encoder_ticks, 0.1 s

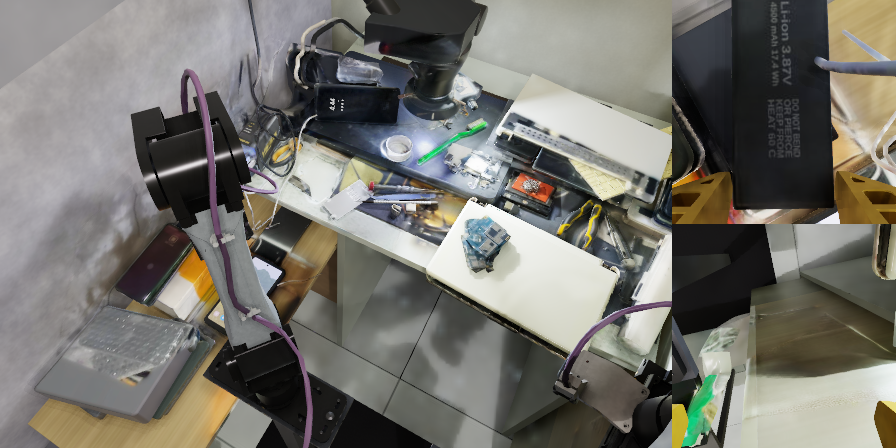R joints -33 54 47 -76 -4 -112, 127 -234 285, 14 0 -99, 97 -18 14, 93. L joints 52 113 33 20 -5 -8, 200 442 80, 24 43 -87, 87 -48 0, 49. Camera -118 2 868, 48 27 -83, 49 -87 0
1674,2663,2584,1178,1998,769,93,2639,3337,2424,2270,1993,1960,49

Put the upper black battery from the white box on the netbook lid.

1674,2663,2584,1178,1998,769,93,2632,3277,2400,2223,1990,1954,45
